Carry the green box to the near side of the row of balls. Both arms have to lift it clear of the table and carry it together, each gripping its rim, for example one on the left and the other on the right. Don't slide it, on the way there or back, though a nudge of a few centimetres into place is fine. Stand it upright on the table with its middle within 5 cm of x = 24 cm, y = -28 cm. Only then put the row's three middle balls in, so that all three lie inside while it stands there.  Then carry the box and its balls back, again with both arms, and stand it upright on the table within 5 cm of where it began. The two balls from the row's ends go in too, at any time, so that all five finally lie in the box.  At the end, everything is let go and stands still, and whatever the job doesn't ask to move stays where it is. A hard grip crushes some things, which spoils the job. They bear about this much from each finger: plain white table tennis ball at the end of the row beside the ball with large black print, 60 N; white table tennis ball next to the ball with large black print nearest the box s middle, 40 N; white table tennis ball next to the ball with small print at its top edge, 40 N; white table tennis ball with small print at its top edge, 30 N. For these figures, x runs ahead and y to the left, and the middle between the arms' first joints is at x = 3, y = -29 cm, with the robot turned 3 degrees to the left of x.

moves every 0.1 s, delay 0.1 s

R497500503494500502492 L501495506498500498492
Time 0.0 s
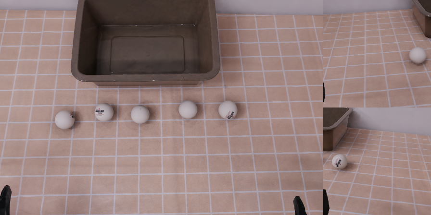C567 R565638271493528596599492510101 L421639276504536593600505494100

R495499506488499503492 L503490513495500496492
R492494513484499504491 L505482522494500495492
R490488519484499504495 L506475529495500494495
R488484526485499505493 L507474535495500493494
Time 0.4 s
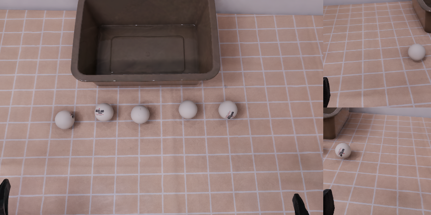C567 R564639273491543590599497511090 L422638280505544590600503493090

R486484530485500505495 L509476538494499493500
R485485535486500504494 L510479541494499493494
R485486538487501504500 L510482542494499493500
R485489539489501502494 L510485543494499494494
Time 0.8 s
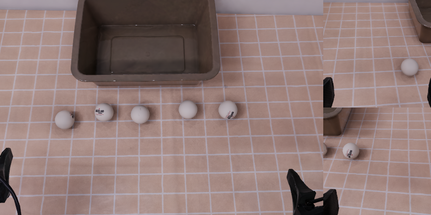C567 R560635281488556582599505512083 L424632289508551586600496493083

R485491539490501502500 L510488543494500496500
R485494539490501501494 L511490543494500496494
R484495539491500501500 L512492542494500496500
R483497540491500501494 L513495541494499495495
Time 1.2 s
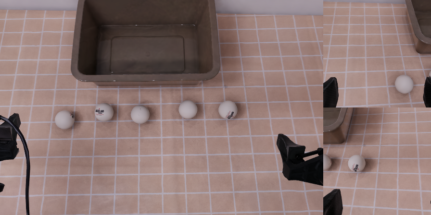C567 R556632294486565575599510509076 L428629302509559580600493494076

R483499540492501501500 L513499539493499495500
R483501539492501501494 L513502538492500496494
R482501539493502502500 L513502537492500497495
R482503538494501501494 L513504537493500497494
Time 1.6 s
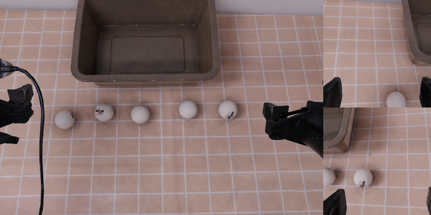C567 R550632308486573567599513507068 L432630317511566574599488495068

R482504538494501500500 L514505536493500497500
R482506538494501500494 L514507535493500497494
R482506538494500500500 L514508534492500497500
R482507538495500500494 L515509534492500497494
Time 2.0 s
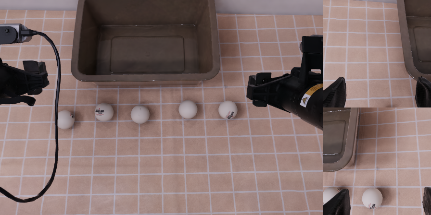C567 R545633321486577562599515504061 L437632328513572568599487495061

R481508537495500500500 L515510533492500497500
R480510536495501500494 L516511532492499497494
R479511535495502501495 L516512531492499497500
R479512535496502501500 L517513530492499497500
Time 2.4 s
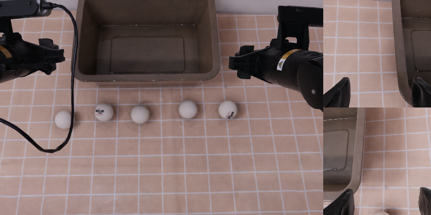C567 R539636334485580558599516503054 L442636339514578561599485497053

R480512535496501500500 L516514529492500498500
R487508523 L511509519495500499500
R489508520498500499500 L510508516495500499500
R489508519498501500500 L510508515495500499500
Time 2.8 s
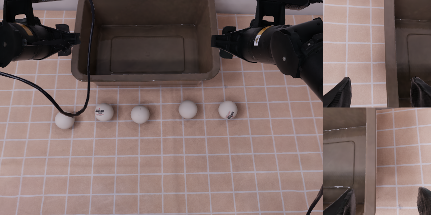C567 R533639344485582555598518500052 L446641347515582555599483498052

R488508520 L511508516495500499500
R491507514 L508506511496500499500
R493506512498500499500 L507505509497500499500
R494505511 L506504508
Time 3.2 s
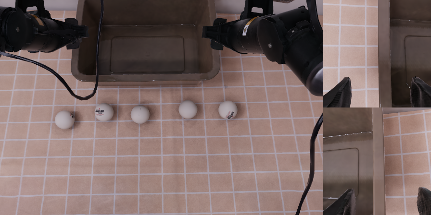C567 R530642349485583554598519499052 L449644351516585551598483498052

R494505511 L506504508498500499500
R494505509 L506503507
R495505508 L506503506497500499500
R495504508499500499500 L506502506
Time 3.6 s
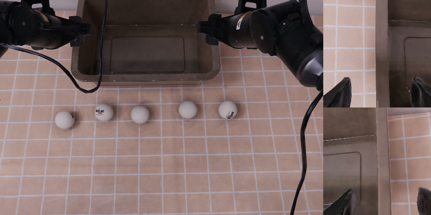C567 R528643352485584553598519498052 L450646353516586549599483498052

R496504508 L506503506
R496503506 L505502505498499499500
R498503504 L504500503
R499502502 L503499502
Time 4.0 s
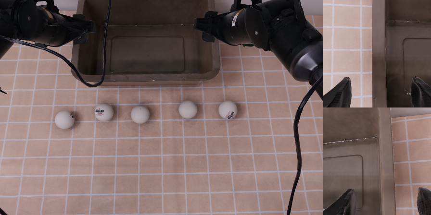C567 R527644354485584552598519498052 L451647355516587547599483499052

R500501502 L502498501
L502498501
L502498501
L502499501
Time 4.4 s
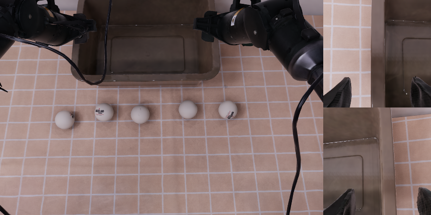C567 R527645354485584552598519498052 L451647355516587546598482499052

hold
hold
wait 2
R499507503 L499508505
R497514506 L498516511
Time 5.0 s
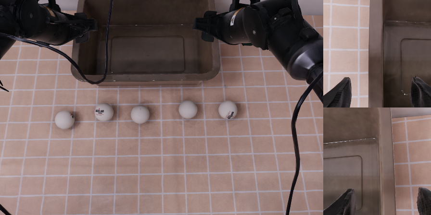C567 R527645355486584552598518498052 L452647355516587546598482500052

R496522510 L499525514
R495527513501499501500 L501529516501499500500
R495525514 L501525515
R495522514 L502519513
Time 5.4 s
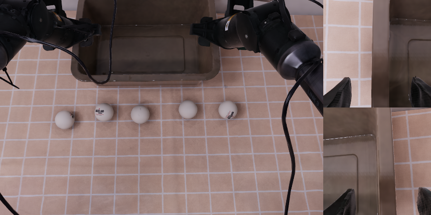C567 R526653357486585550599517498052 L452656358515588544599483500052

R495516512502499501492 L502509509503500499492
R496512510502499501492 L501501506503500499492
R497505507502499501485 L501498504503500499485
R498500505502500501485 L501498503502500499485
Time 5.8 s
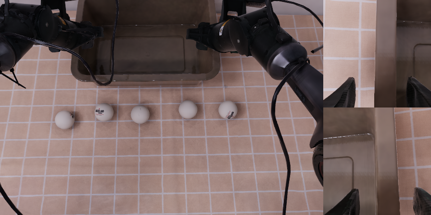C567 R525660359486586550599517498042 L452660360515588545599483501042

R499497504502500501485 L502498502501500499485
R499497504502500502485 L502499501501500499485
R499497503502500502485 L501499501501500499485
R499497503502500501487 L501499501501500500487
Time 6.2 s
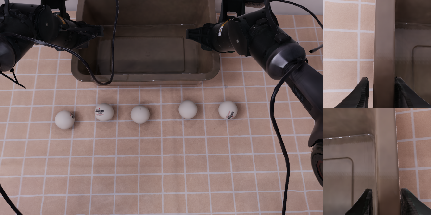C567 R525660360486585550599517499019 L453660361516587546598482501018

R500498502501500501490 L500500500500500500490
R500499501501500500490 L499500500500500500490
R500499501501499500494 L499500500500500501494
R500499501501499500494 L499500500500500501494
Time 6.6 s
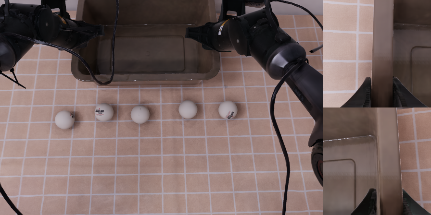C567 R525660360485585551598519498015 L453659361516587546598481501015

R501493499501499499494 L500494498500500501494
R501487498 L499488497
R501476495 L499477494
R502465493 L499465492
R502457492 L499457491
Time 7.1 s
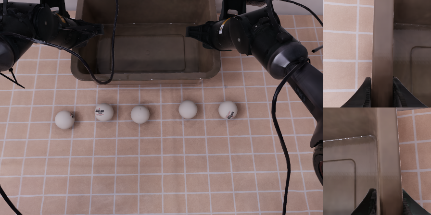C567 R525657360485585551598519498015 L453657360516587546598481501015

R502454492 L499454491
R502467495 L499467493
R501480497 L499480495
R501490498 L498490497
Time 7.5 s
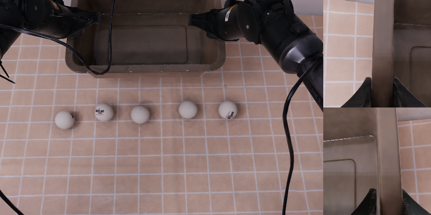C567 R525647358485584552598519498015 L453646359516587547598481501015

R501493498 L498493498
R501493499 L498494498
R501493499 L498494498
R501494499 L498494499
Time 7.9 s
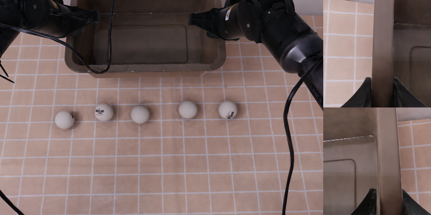C567 R525646358485585551598519498014 L453646359516587546598481501015

R501495499 L498495499
R501497500 L498498499
hold
hold
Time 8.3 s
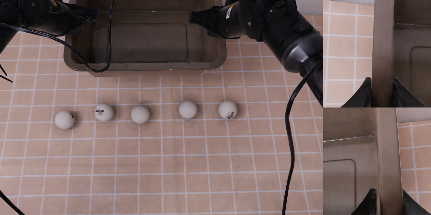C567 R525644358485584552598519498014 L453644358516587547598481501015

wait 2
R501501492 L501502492
R502501484 L502502484
R504503472 L503503472
R505504466 L503504466
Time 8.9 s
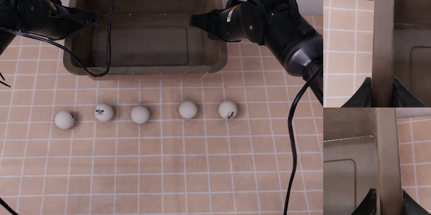C567 R525644354485585551598519498014 L453644355516587546598481502015

R505505461 L504505462
R506504460 L504505460500500500490
R506505459500500500490 L504504459
R506505459 L504505459
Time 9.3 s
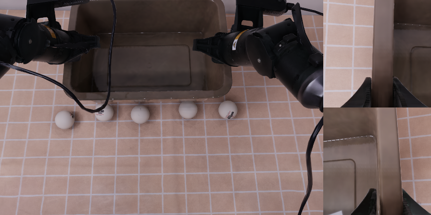C567 R526644341485585551598519498014 L455644342516587546598481502015

R506505459 L504505459
R506505459 L504505459
R506505458 L504505459
R506506458 L504505458
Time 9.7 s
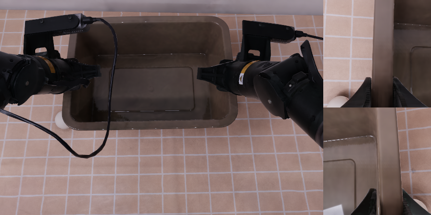C567 R527644329485584551598519498014 L456644329516587547598481502015

R507506457 L504505458499501500490
R507507457499500500490 L504506457
R507507457 L505506457
R507507457 L505506457
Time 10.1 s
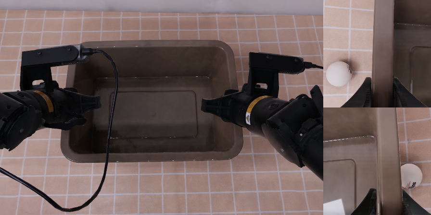C567 R528644315484584552598519499014 L457643315516587547598481502015

R507507457 L505505457
R507507457498500499490 L505506457498500501490
R507508456 L504506456
R507508454 L504506455
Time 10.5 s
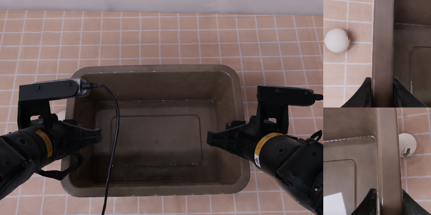C567 R530643300484584553598519499014 L458643300516586548598481502015

R507509453497501499490 L504507454
R508510453497501499490 L504508454
R508516455497501499490 L504514457
R508521457497501499490 L504520458
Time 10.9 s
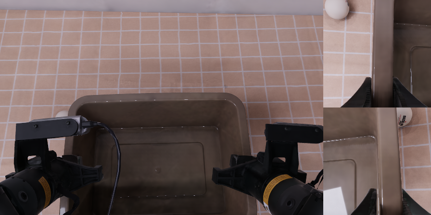C567 R531644287484584552598519500014 L459643287516587548598481502015

R506531465497501498490 L503529467
R505538472497501498490 L501535474
R504538482 L500535485
R504536489498501499490 L500534492
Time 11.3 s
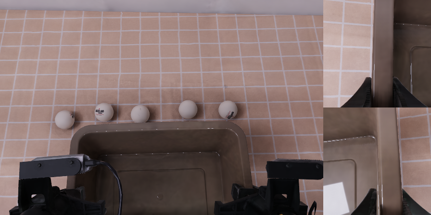C567 R532650276484584552598519500014 L460650275516586548598481502015

R505531493497502498490 L500528497498501502490
R504527494497502498490 L499523498498501502490
R504519494497501498490 L499516497498501502490
R504514495497501498490 L500511497498501502490
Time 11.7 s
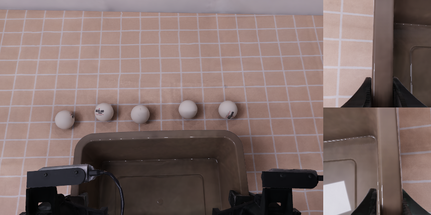C567 R532657274483583553598520500014 L460657274516586548598481502015

R504511495497501498533 L500508497498501501532
R505511495496501498533 L500508497497501501532
R505511494496502498523 L499508497497501501523
R505511494496503499500 L499508496497500501505
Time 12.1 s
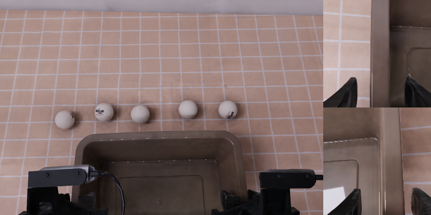C567 R532658275483583553598518503043 L460658274516586549598482500043

R505509495496504500500 L499507496497499500500
R504507496497504500500 L499505497
R502503498498503501500 L500503498
R502492496498502500517 L499492497498500501516
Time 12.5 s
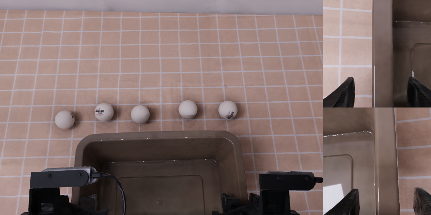C567 R533660273485584551598517501045 L460660274515587547599483500046

R503482494498501499517 L498481495498501501516
R503470502498499498509 L499470503497501502508
R503463511497499497500 L499462512496502502500
R501467524497498496500 L501467524496503503500
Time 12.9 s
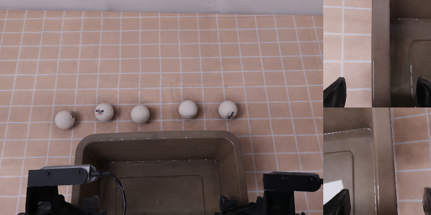C567 R533657272486586548598517498061 L459657273514589544599484500062

R501475532497499496500 L502475532495504503500
R501484538497499496500 L503484537495504503500
R499490540496498496500 L504490539495505504500
R499493541496498496500 L505493539495505504500
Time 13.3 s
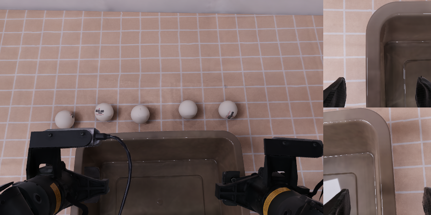C567 R534649282489589544599513497062 L460648283512592537599488499062

R499494541496498496500 L505495540494505504500
R499495541496499496500 L504495540494504504500
R499495541495499495500 L504496540494504503500
R500496542495499495500 L504496539494504503500
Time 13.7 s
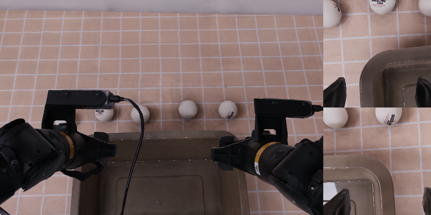C567 R533649295493592538600509498062 L462648297509595530600493495062

R500496541496499496500 L504496539494505503500
R500497541496499496500 L505497539494505504500
R500498538496499497500 L504498536495504503500
R501498528498499497500 L503498525497502502500
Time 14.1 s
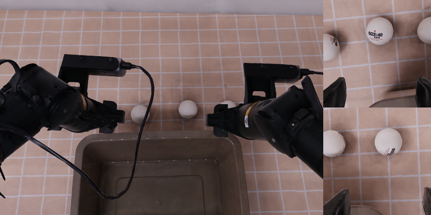C567 R533649308497594533600504498062 L464649310506597523599496491062

R502500523498499498500 L502500521497502502500
R502502520 L502501518498502501500
R502502520499500498500 L502501518498502501500
R501501517 L502501516
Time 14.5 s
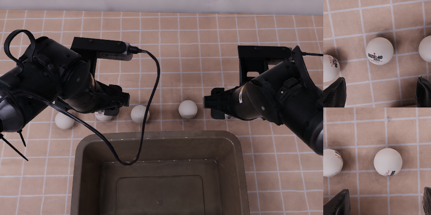C567 R533651316498595530600502498062 L465650317504598519599498489062

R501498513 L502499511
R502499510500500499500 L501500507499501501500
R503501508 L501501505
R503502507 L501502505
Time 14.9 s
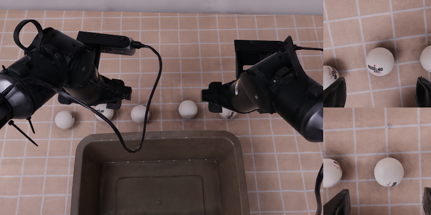C567 R533653319499596528600501498062 L465652320503598517599499488062

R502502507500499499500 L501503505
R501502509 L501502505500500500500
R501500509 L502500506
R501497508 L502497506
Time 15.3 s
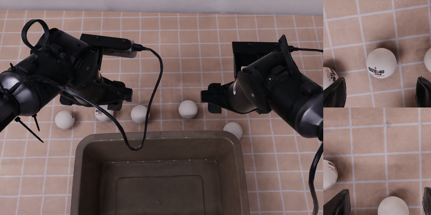C567 R533656319501597526600500498062 L465655320502599515599500487062

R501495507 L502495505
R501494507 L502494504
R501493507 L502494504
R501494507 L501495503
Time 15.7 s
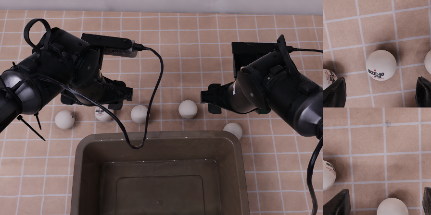C567 R533656319501597526600500498062 L465655321502599515599500487062

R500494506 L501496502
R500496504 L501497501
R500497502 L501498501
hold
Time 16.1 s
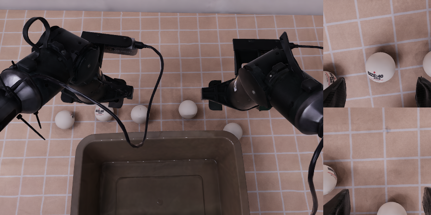C567 R533655321500596527600500498062 L466655322502599516599500487062

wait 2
R502499494496505503500
R503499487491510506500
R504500482487514508500
R504500479485516510500
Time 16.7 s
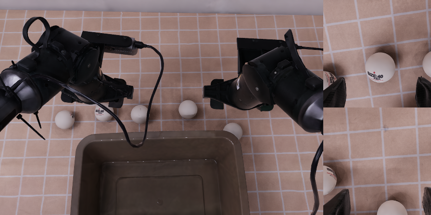C567 R534655320498597524600504493062 L466655322502599516599500487062

R504500478484517510500
R504499479484517510500
R503499479484517510500
R502499479484517510500
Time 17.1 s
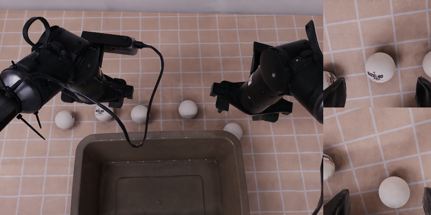C567 R535655314490599510596512475062 L466655322502599516599500487062

R502500477484517510500 L499508501
R502500476483517510500 L499516503
R500512482488512507500 L499526502
R498524488492506503500 L497536500
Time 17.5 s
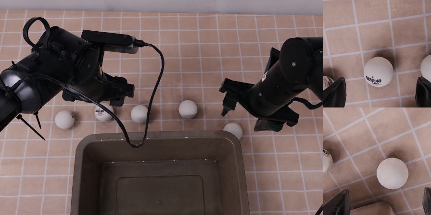C567 R536655310480598499588518457062 L466655323504598518599499487062

R496535493495502501500 L497542497497500501500
R496543498496502500500 L496541496497500501500
R495540498497501500500 L497535495
R495535498 L497530495
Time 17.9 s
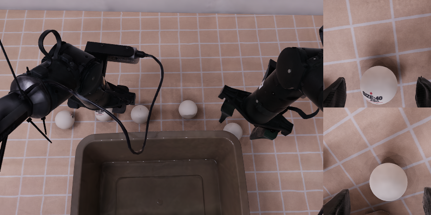C567 R536664309479598496586517452062 L466665323504598518599498487062

R496523496497500501495 L497522495498500502495
R497514494497499501495 L497515495498500502495
R497508492497499500492 L497511495498500502492
R498506492497500500492 L497510495497500502492
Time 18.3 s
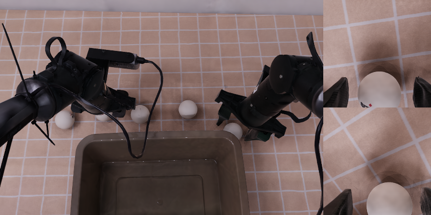C567 R535670310478598497586518452056 L466669323504598518599498487056

R498506492497500500492 L497510494497500502492
R498506492497500500492 L497510494497500502492
R498505493497500500492 L497508495498500501492
R498503495498500500492 L498505497499500501492
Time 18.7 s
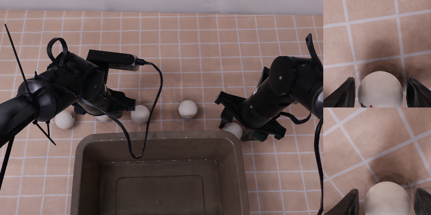C567 R536671310478597496586517452046 L466670323504598517599498487045

R499502497499500500492 L499502498499500501492
R499501498499500500492 L500501500500500500492
R499500498500500500492 L500500500500500500492
R500500498500500500495 L500500500500500500495
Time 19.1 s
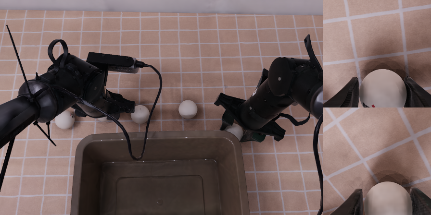C567 R535671309478597495586517452039 L465672322503599516599499487038

R500500499500500500495 L500500500500500500506
R500491497499500500506 L500491501
R501482496 L500481501
R503468495 L500465502
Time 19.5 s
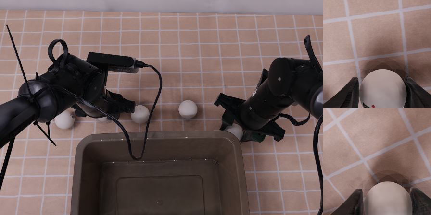C567 R535671309478597495586517452039 L465672322503599516599499487038

R505455496 L501451503
R505453498 L501448504
R505456500 L500452503
R505470502 L499468501
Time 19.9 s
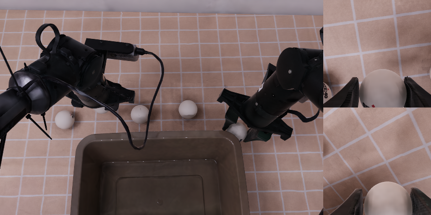C567 R535660306477597492586517452039 L466660323502599515599500487038

R505482503 L499480501
R505489505 L499488501
R504492505 L499490501
R504492506 L500491502
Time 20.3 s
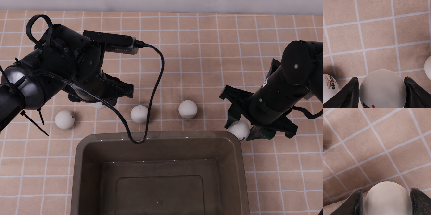C567 R535656305477597492586517452039 L466656323502599515599500487038

R504492506 L500491502
R504493505 L500492501
R503495503 L500494501
R502498501 L501497500
